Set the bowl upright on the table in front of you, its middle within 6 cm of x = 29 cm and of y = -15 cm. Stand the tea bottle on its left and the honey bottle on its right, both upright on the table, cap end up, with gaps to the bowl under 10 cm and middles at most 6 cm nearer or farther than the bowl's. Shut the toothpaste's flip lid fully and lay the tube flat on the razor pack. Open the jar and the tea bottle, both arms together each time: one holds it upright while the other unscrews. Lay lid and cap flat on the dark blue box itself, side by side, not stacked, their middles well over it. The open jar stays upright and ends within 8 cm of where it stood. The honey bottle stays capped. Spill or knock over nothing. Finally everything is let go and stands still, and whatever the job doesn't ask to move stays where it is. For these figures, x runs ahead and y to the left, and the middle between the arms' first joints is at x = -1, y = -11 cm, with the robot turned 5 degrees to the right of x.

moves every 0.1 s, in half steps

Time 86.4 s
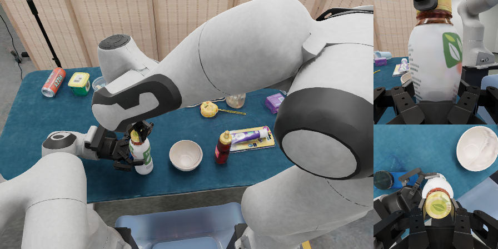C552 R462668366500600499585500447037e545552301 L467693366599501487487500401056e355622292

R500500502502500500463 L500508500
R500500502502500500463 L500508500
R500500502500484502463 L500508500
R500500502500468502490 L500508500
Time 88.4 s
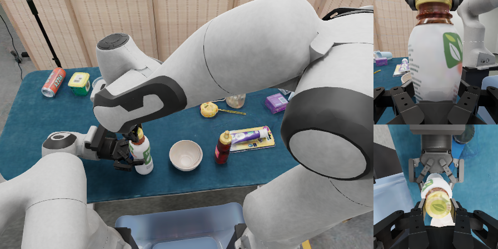C552 R462667368500600503509497600037e547552300 L467693366599500488488499401055e355622292

R497506496494470499490 L498508498
R497506496494480499490 L498508498
R497502496494488499490 L498508498
R497498496494490499490 L498508498
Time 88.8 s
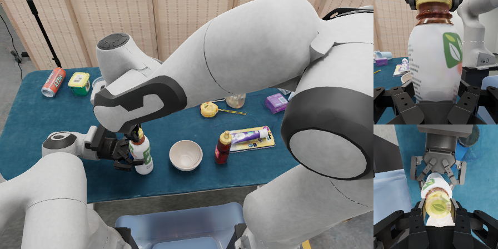C552 R462667368500600503502497600037e547552300 L467693366599500488488499401055e355622292

R497492496494492499490 L498508498
R497484496494492499490 L498508498
R497472496494494499490 L498508498
R495460495494494499490 L498508498
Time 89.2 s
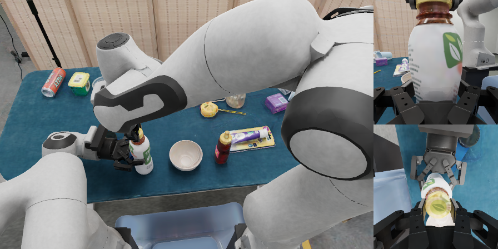C552 R462666368501600502501498600037e547552300 L467693366599500488488499401055e355622292

R495462495494494499490 L498508498
R495466495494494499490 L498508498
R495472495494494499490 L498508498
R497478496494496499490 L498508498
